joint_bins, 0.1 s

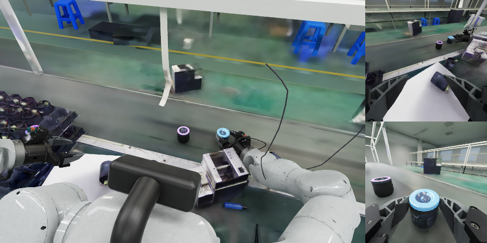R joints -15 -60 -34 -60 98 -34 13, 630 -54 48, 69 71 -17, 72 -70 0, 58. L joints 139 -60 -166 -128 -29 46 -70, 257 403 206, 74 -33 -58, -39 -92 2, 79. Camera -87 -88 774, 70 22 -68, 31 -95 0

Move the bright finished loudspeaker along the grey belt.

128 128 128 127 128 128 128 54 128 128 128 128 128 128 128 255
